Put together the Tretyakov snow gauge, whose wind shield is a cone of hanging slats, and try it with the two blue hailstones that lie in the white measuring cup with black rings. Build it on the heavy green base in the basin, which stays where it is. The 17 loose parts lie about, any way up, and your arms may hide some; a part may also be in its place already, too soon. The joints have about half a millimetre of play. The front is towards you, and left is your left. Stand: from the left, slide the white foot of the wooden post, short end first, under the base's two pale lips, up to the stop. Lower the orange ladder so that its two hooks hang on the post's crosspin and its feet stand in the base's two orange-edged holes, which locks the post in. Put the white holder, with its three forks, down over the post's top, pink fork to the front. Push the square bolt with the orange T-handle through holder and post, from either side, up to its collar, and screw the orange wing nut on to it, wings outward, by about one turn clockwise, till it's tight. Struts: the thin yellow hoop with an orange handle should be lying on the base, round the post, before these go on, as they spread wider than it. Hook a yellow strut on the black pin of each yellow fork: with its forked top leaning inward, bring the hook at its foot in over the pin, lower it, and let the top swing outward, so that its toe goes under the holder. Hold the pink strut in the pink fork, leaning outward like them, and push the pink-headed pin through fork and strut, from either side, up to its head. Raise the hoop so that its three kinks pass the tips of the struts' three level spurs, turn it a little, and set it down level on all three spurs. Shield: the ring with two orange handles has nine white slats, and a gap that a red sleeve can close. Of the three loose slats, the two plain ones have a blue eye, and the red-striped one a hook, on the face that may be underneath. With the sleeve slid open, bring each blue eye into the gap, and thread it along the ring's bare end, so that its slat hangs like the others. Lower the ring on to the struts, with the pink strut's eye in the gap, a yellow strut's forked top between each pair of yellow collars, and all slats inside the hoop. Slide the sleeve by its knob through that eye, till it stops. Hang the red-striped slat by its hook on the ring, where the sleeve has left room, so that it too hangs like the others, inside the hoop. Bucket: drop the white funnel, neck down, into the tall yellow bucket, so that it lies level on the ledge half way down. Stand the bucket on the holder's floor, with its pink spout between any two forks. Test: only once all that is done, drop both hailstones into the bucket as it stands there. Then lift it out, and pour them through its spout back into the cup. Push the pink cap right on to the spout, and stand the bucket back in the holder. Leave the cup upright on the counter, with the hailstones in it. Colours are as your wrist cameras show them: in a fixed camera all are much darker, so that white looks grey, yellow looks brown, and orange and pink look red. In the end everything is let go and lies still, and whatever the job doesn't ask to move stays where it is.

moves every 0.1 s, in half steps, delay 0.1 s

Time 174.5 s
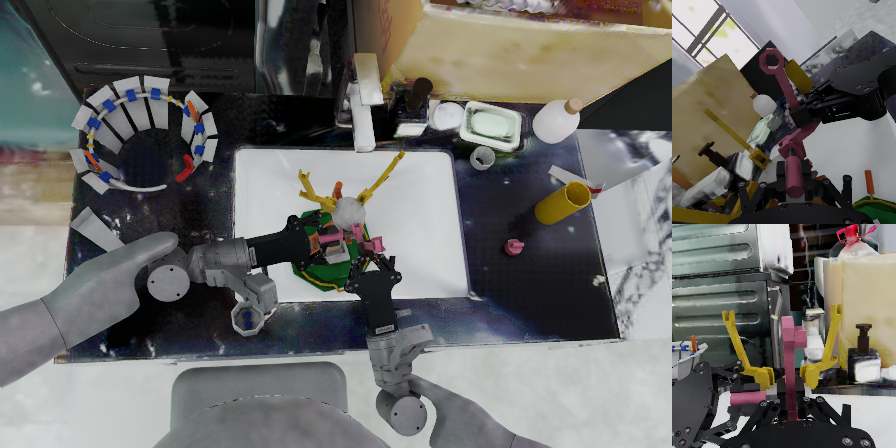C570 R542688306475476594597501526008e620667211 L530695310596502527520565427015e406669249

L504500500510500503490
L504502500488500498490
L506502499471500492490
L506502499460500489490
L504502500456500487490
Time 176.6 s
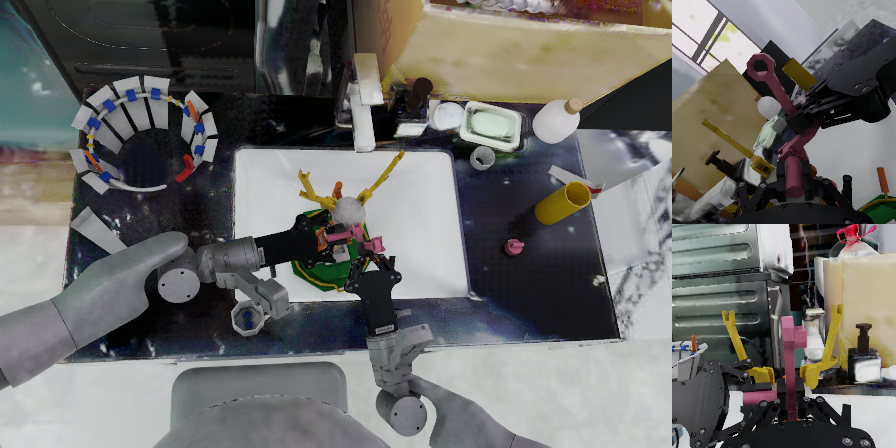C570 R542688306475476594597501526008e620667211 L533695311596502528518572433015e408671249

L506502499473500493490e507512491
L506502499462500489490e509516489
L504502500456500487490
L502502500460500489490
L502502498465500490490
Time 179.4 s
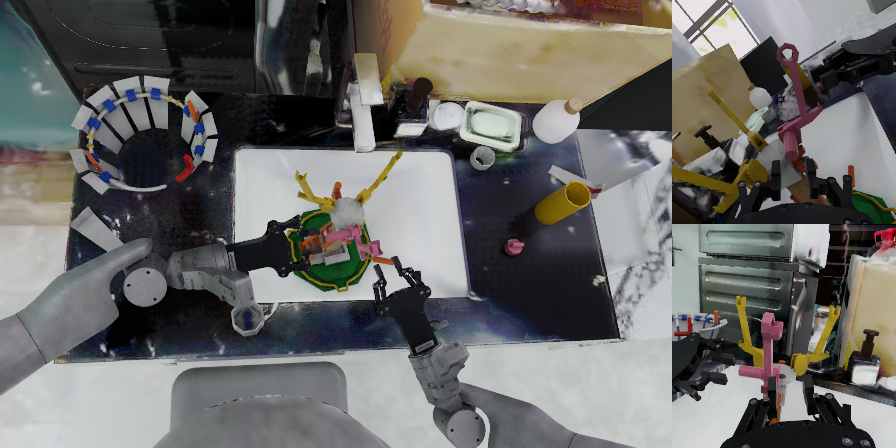C570 R551688299452484586587482545024e631642218 L522695308596503528523552418023e401669242

R529528521496466452500
R531540522492468453500
R531544526492470451500
R535554526488474451500
R538558528484476452500
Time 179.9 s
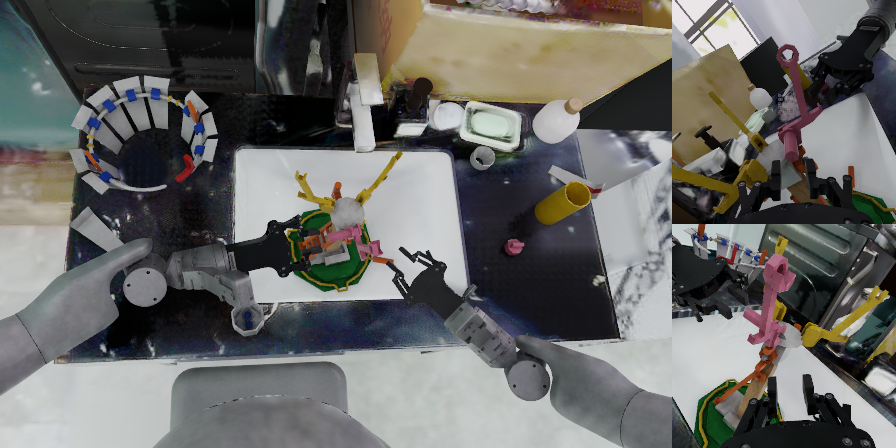C570 R557698304428516568556456570024e633620228 L523695308596502528523552418023e401669242

R540566527480478452500
R542570527480482454500
R541578525476488455500
R539582523471494457500
R529582521469498464500
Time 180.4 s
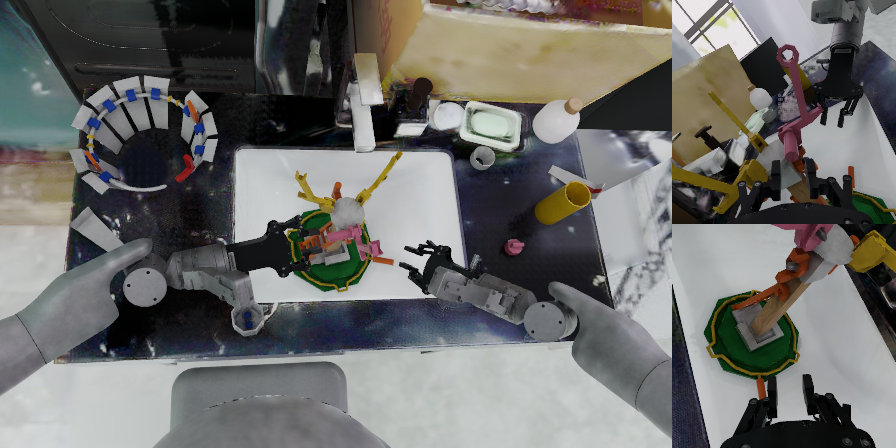C570 R567718308435561546522457588024e632620229 L523695308596502528523552418023e401669242

R519580520470502469500
R495572523475508481500
R473566526482508486500
R465552523491504495500
R463536525
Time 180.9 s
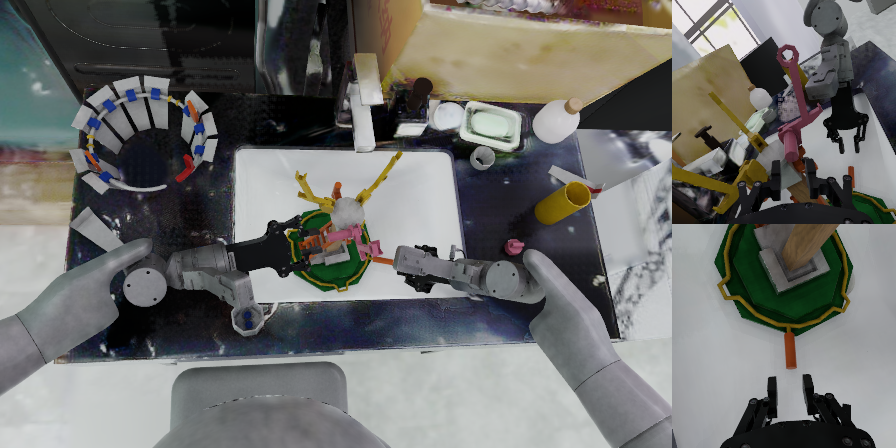C570 R570740310454584528514476596024e629650223 L523695308596502528523552418023e401669242

R482520514
R493506505
hold
hold
hold
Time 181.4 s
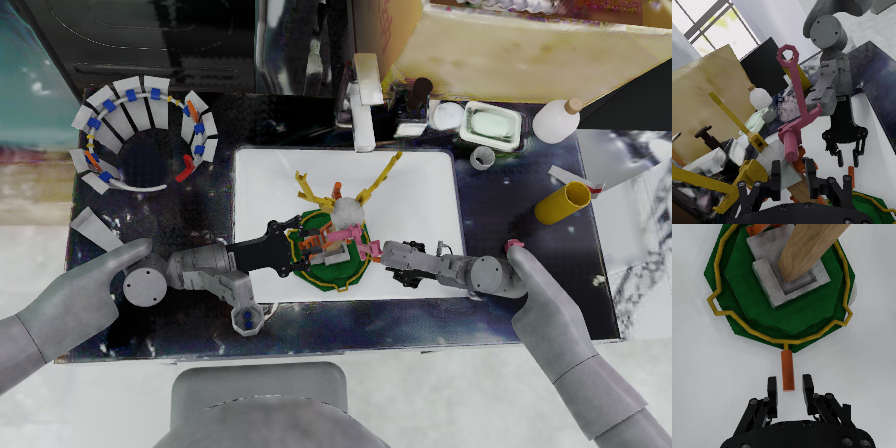C570 R566743313453584528515476596024e626657225 L523695308596502528523552418023e401669242

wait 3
R493516505
R487526508
R483522508
R487516508
R489516507
R491514505
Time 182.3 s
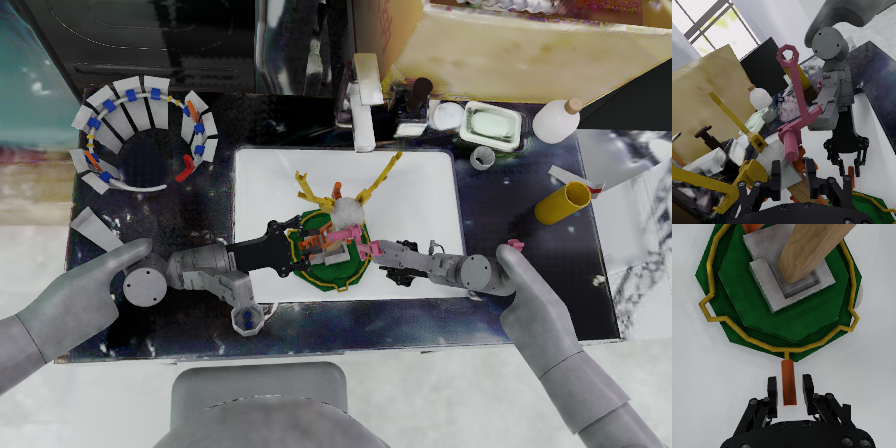C570 R564748314454584528515476596024e624661227 L523695308596502528523552418023e401669242

R493512505
R492512503
R492512503
R493510505
R497506504
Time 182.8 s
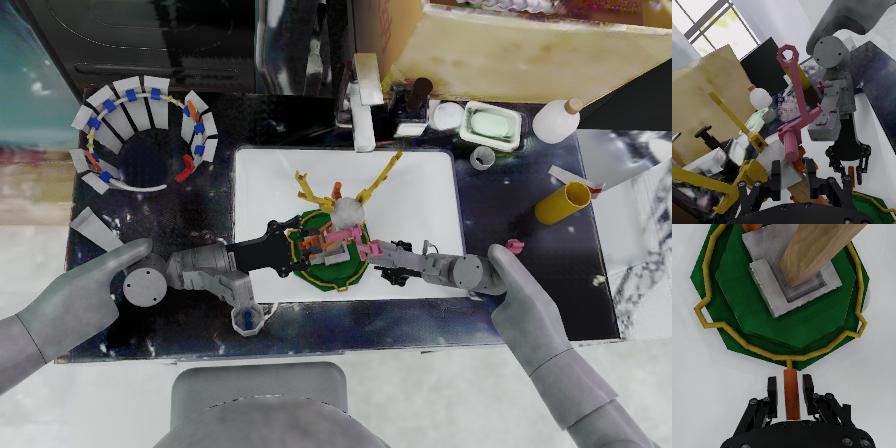C570 R562752315453584528515476596024e622664228 L523695308596502528523552418023e401669242

R498502502500500500477
R500500502500500500477
R500500502500500500487
R500500500500500500489
R498500500500500500489
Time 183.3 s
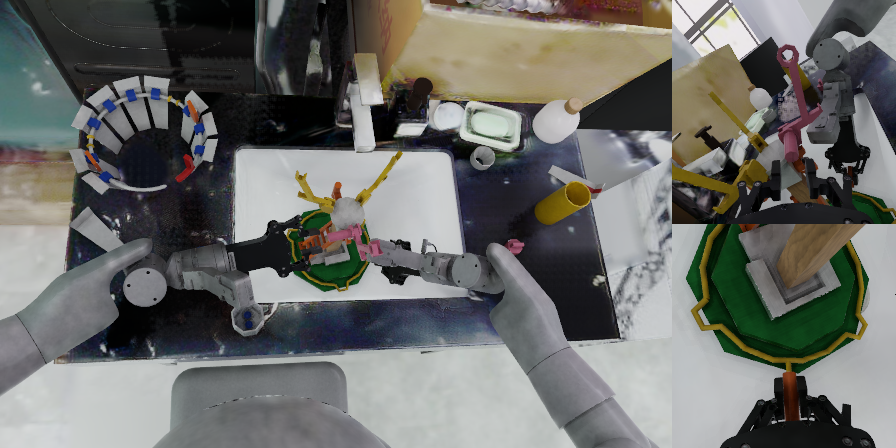C570 R562752316453584528515476596012e621664228 L523695308596502528523552418023e401669242

R498500498500500500489
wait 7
R502480500 L480502504498498502500
R502460500 L463502507499494504500
R503448512502490498490 L436510518497488508500
R504446518500480498490 L421516526495484511500
R502444536502470500490 L408526536494480515500
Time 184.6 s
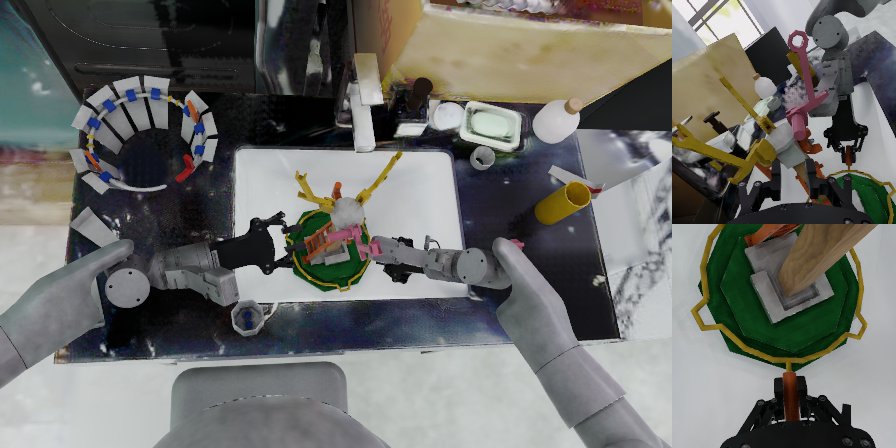C570 R562745315452584525510477597012e623662230 L513696310594506533525551418023e397665239

R506450546504464500490 L404530540492476515500
R504424550504466500490 L418530540492476515500
R502396546504468500490 L434532536492478515500e485490476
R500380536506482499490 L458528531494482513500e496502484
R499378522504496500490 L475528527495484511500
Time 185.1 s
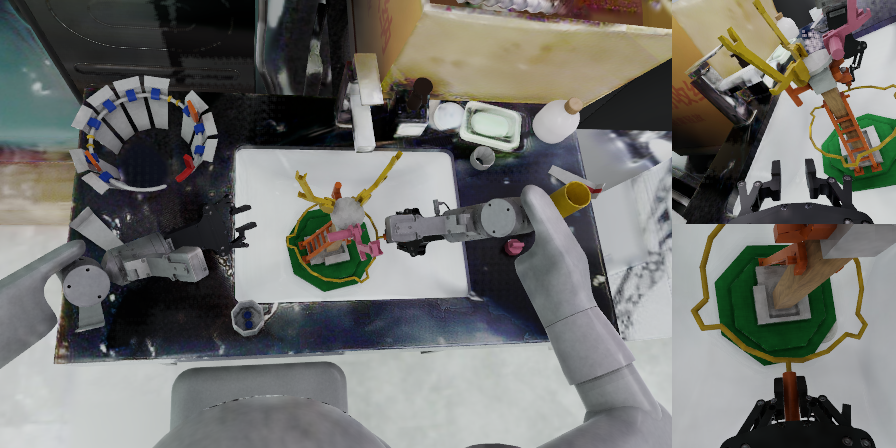C570 R562727322448585510482477596012e622659240 L494704320584521550535549420023e390659233

R501384508504502500490 L492514515497492506500
R502390504504504500490 L500504504
R502418484502522498490e536428469
R501442472504538500490e543410444
R509468463501534496490
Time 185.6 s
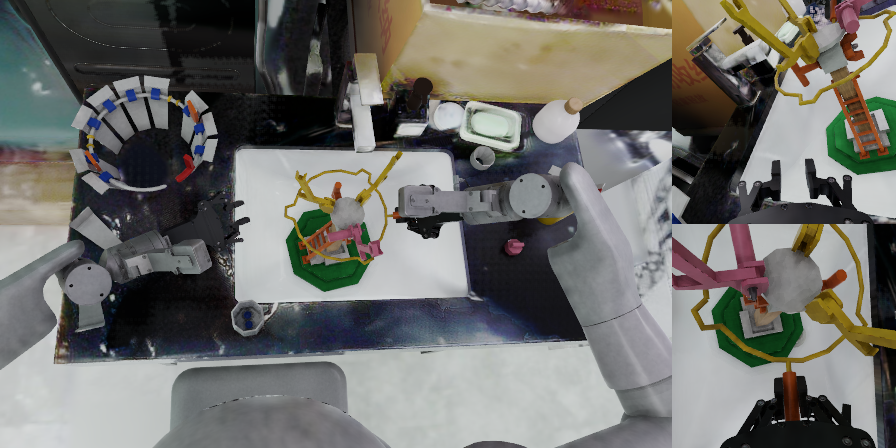C570 R560701322448583518493475597012e628647238 L491707322581526553537549421023e390660232

R509480463498528496490
R504486471498522496490
R505490479500516496490
R503494490500508498490
R505498495
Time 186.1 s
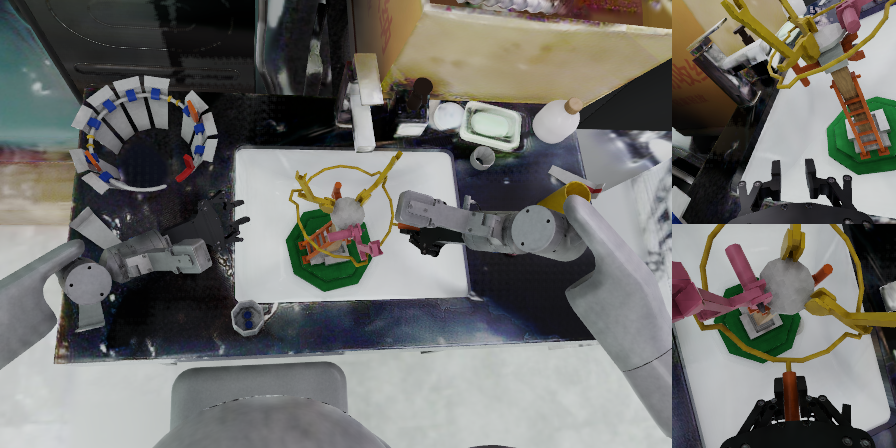C570 R561696316454584528514475596012e633632229 L491707323581525553537549421023e390660232

hold
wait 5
R500496500
R502492498
R502486498
R502482500
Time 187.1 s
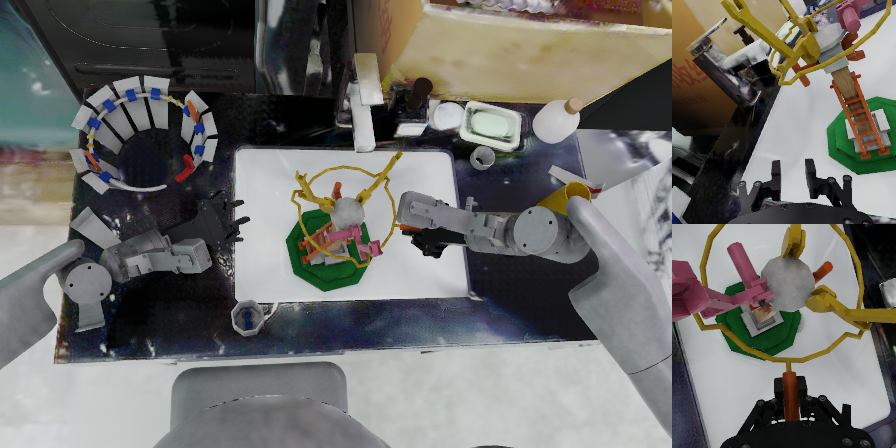C570 R562695315455584528514476596013e633630228 L491707323581526554537549421023e390660232

R500478500
R500474502
R500474504
R500476504
R500484502
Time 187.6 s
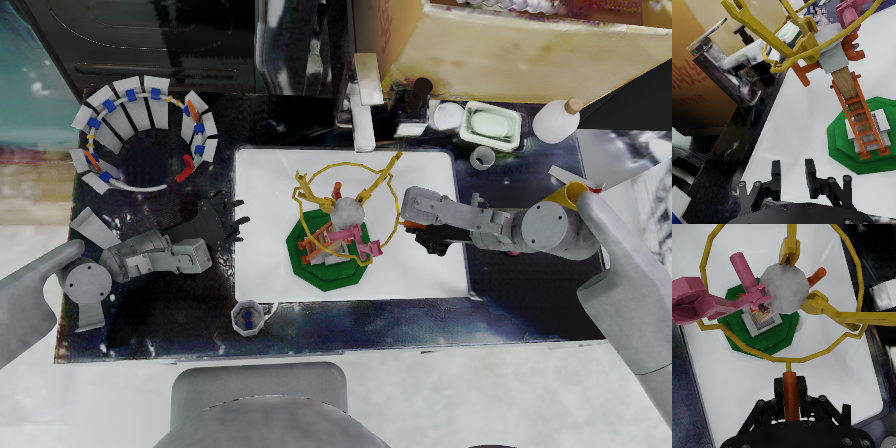C570 R562690315455585528514476596013e633628228 L491707323581526554537549421023e390660232

R500492502
R501498508500494502490
R502498514500486502490
R501496524502480502490
R497494529502476502490
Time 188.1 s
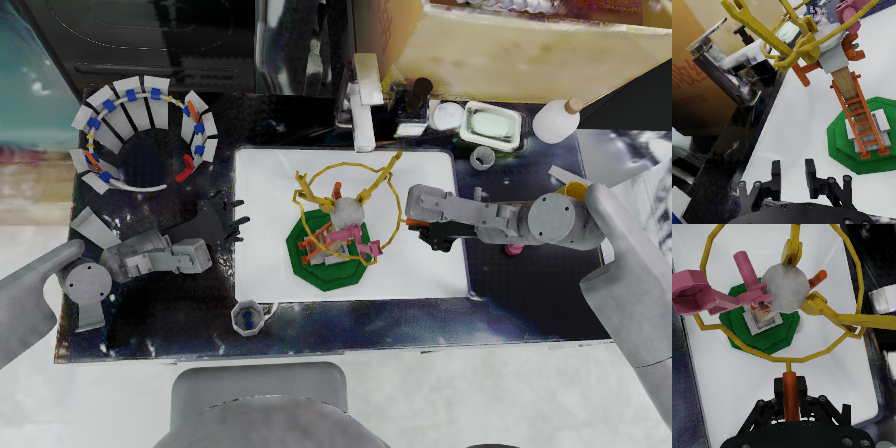C570 R562689316453585524507476597013e633632230 L491707323581526554537549421023e390660232

R496494531500476504490
R496494531500478504490
R495494521502486502490
R494494517502488502490e495498523
R500496516500486500490e495492525
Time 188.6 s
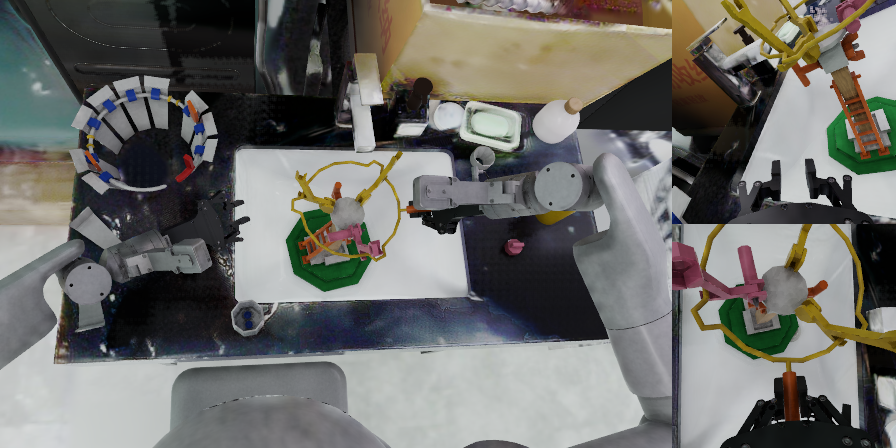C570 R562689321448584515489476596013e629643238 L491707323581526554537549421023e390660232

R504492516502492500490
R499496512
R499508504
R500514502
R500516500e504482501
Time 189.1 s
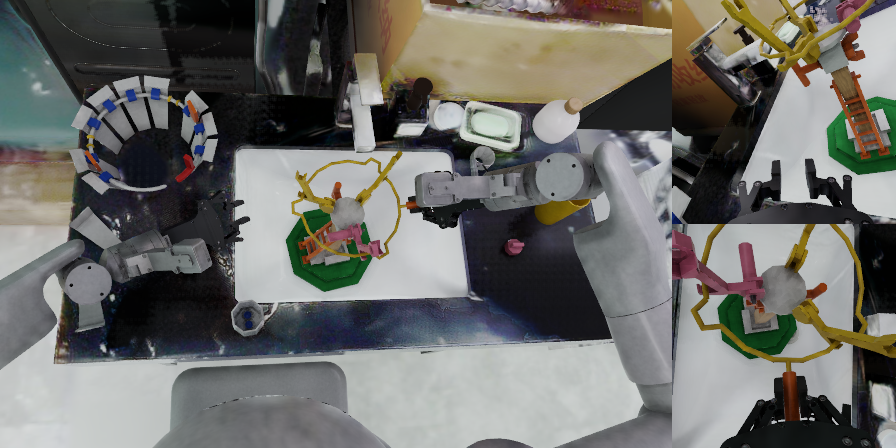C570 R562689323448584513484475596013e629642241 L491707323581526554537549421023e390660232

R500510500e504482501
R507498505
R502498504
hold
hold
R502500502500500500514 L487498492501508506526
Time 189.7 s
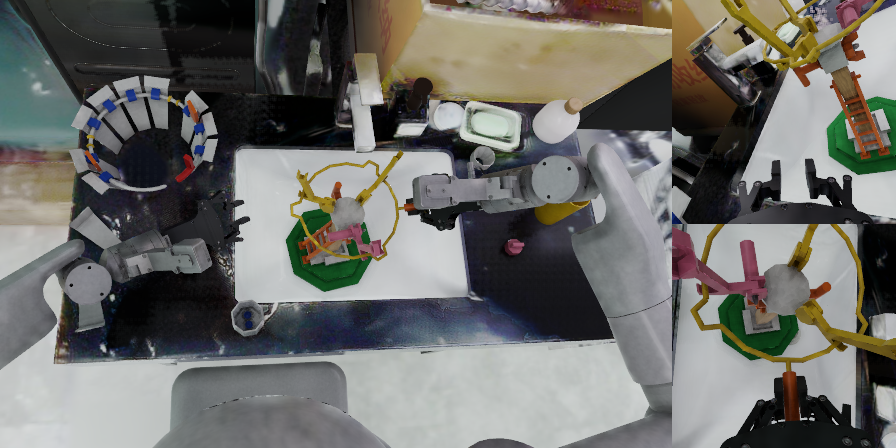C570 R562691323447584513484475596013e629640241 L491707323581526554537549421023e390659232

R502500502500500500510 L474498485500516514526
R500500502500500500507 L451496478501526524517
L440494471500536530500
R508486499e506480497 L428494471500538534500
R518472496e507472493 L426492469502540536500
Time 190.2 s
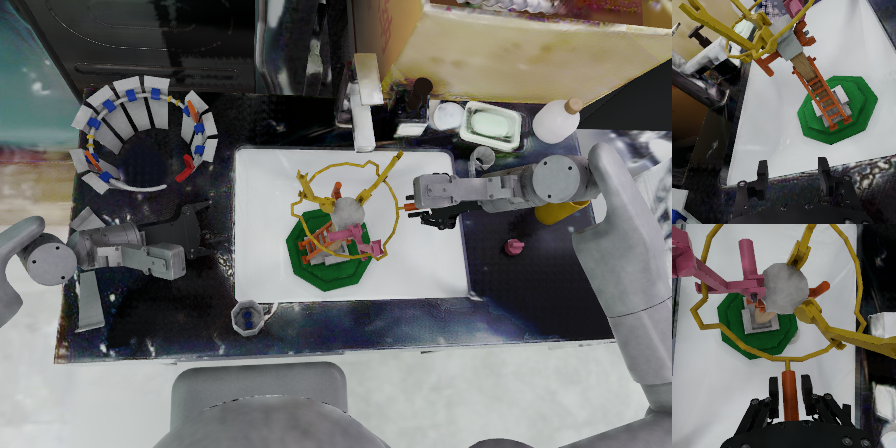C570 R562691323447584512484476596022e629639241 L482707315585542533507552415048e386652232

R532450500 L423492467502542536500
R534438496 L426490469500542536500
R499420508513488492500 L426490469500542536500
R462408521522476485500 L428490469502542536500
R423410528530466482500 L428492469500542536500
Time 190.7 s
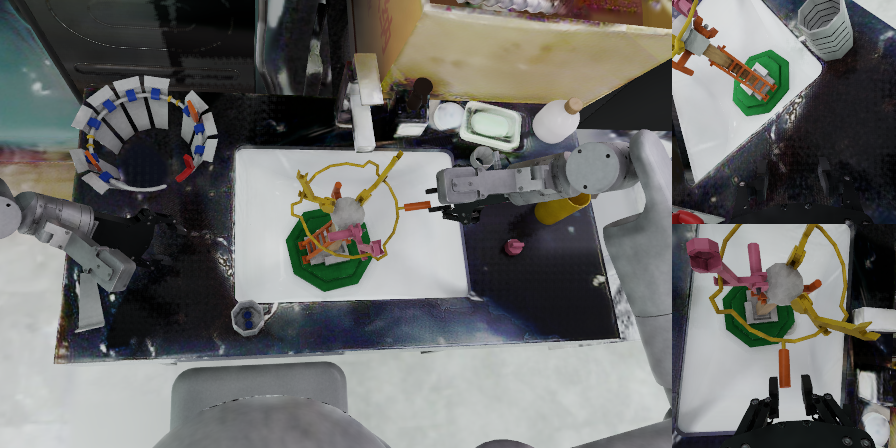C570 R566678322450586513478473594022e630633241 L463706305572569500457545422048e384643235

R414408537538460479500 L431494466500542536500
R404420538540456479500 L431494466500544536500
R405440534536458479500 L431494464500544534500
R403456528534458480500 L427492467500544536500
R405466528534458478500 L423490465499544538500
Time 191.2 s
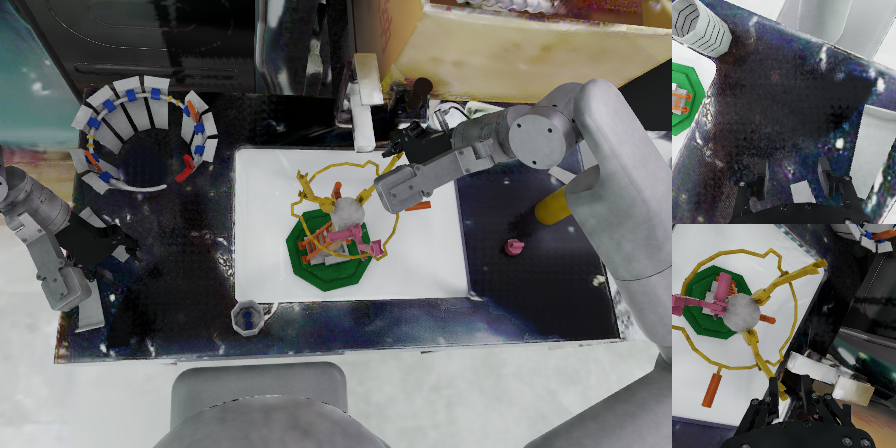C570 R545662330460589523443456569022e623624257 L445705294541588475418523447048e385632242

R402478526534458478500e451462562 L432488470500540534500
R402484526532458480500e449458557 L440490473502534530500
R407488528534460478500 L467514476500520518500
R405496528534460478500 L489534479499510508500
R402510522532458478500 L500526484e509482511
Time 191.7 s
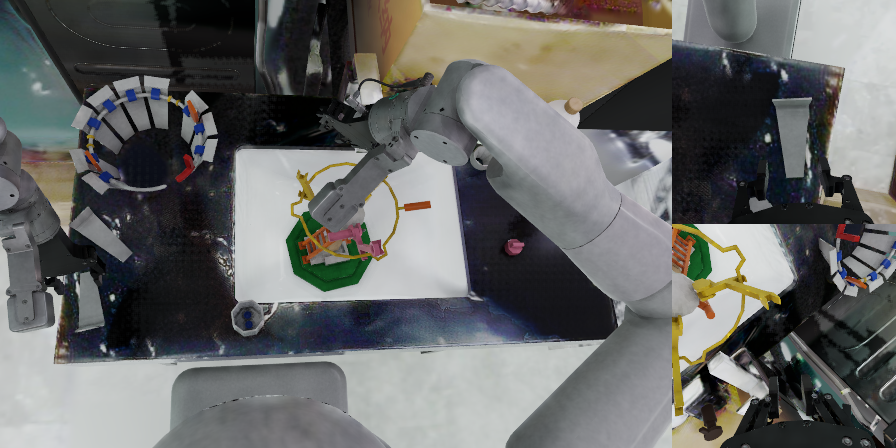C570 R522658338467587537415456529022e610618272 L431706288511594469404502472048e388615247

R402516524532458478500e437470542 L503510492e511472511
R404526524532458478500e436470538 L496498500
R408526525532460478500 L496500499
R406540524530460478500
R404550522532460478500
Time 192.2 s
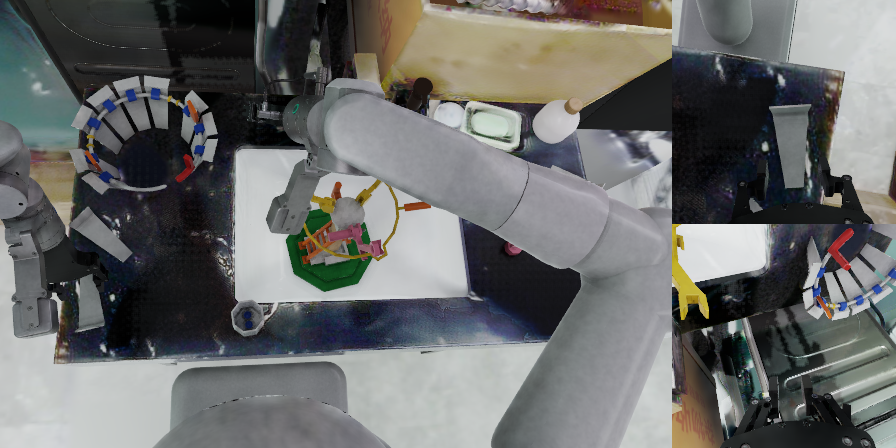C570 R499663346468580551405472484022e595614283 L431708286510594468404501473048e389612248

R405568518530460478500 Le504486503
R407578518528460478500 Le504486503
R427582513520470481500
R444582507514478486500
R461566513507488493500
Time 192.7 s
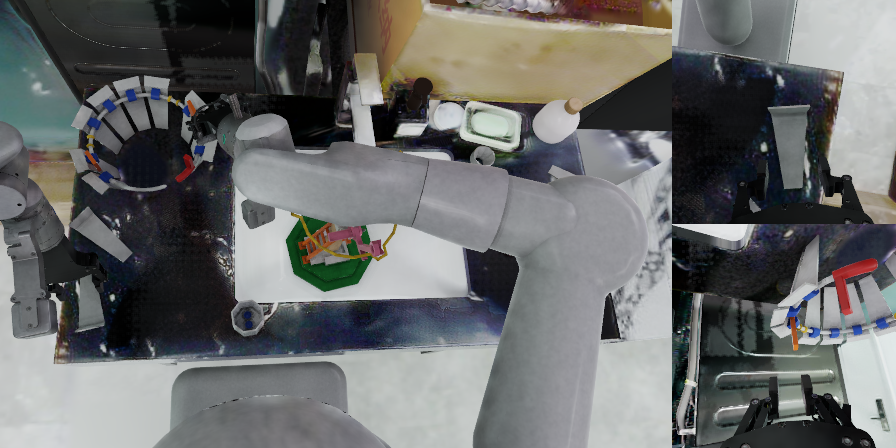C570 R478679353464571560413498450022e578618290 L431708286510594468404501473048e389611249

R474552519
R488526514e482524504
R496512500e496516500
R498504498
hold
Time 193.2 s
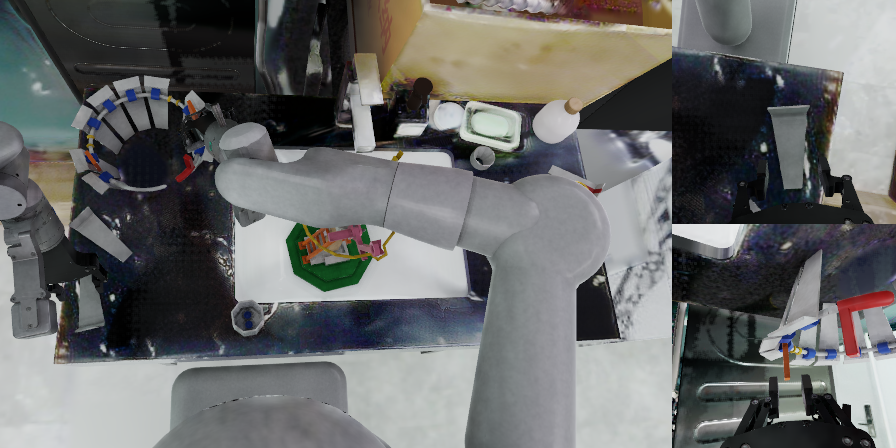C570 R473687355463571560415500447022e572623292 L431708286510594468404501473048e389611249

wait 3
R493512509 L503514496
R490520517 L505526491
R490522513 L504526487
R491518511 L503522490
R491516509 L503518492
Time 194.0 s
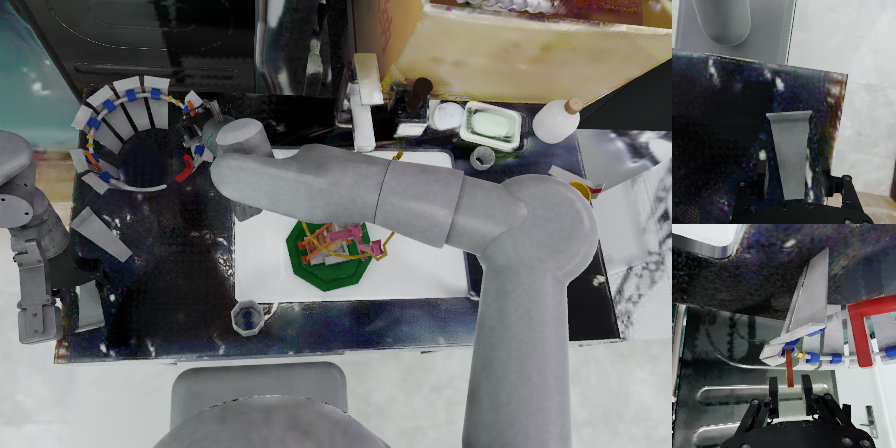C570 R472690358463571560415500448022e570624292 L431713285509594468403501474048e389612249

R493516509 L503516492
R495514507 L503514494
R495512507 L503512494502498500500
R493512507 L503512496
R493512505 L503514494
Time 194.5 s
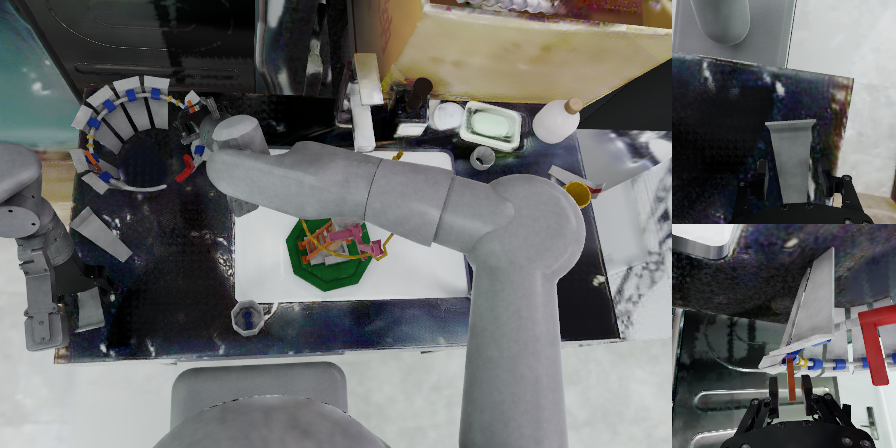C570 R471693361463571560415500448022e568626292 L432716283509594468404501474048e389614249

R496508502 L501508496
R498504500500500500479 L502502498500500500460
R500502498500500500479 L500500500500500500460
R500502498500500500490 L500500500500500500463
L500500500500498500468
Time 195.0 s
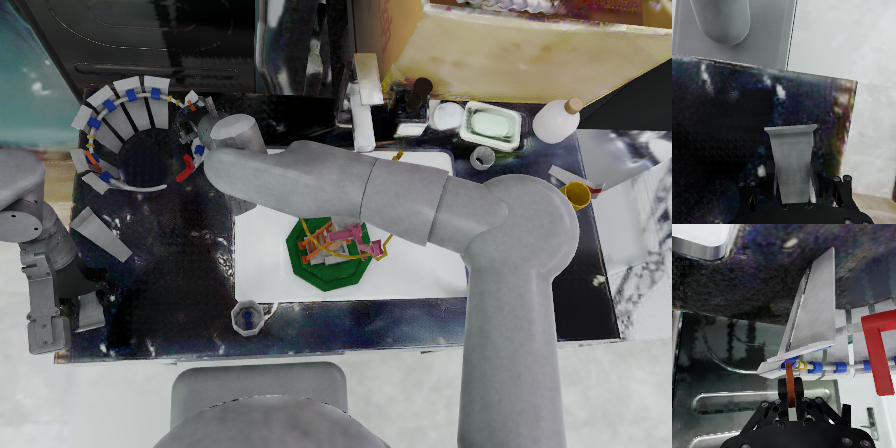C570 R470694362463571560415500448006e566626292 L432718283509594468404501474032e389614249

L500500500500498500468
L500500500500500500468
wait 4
R500480500 L500478500
R500458500 L500456500
R520432485502514502496 L509450507502486488490
R539416471502526502496 L519454508503472477490
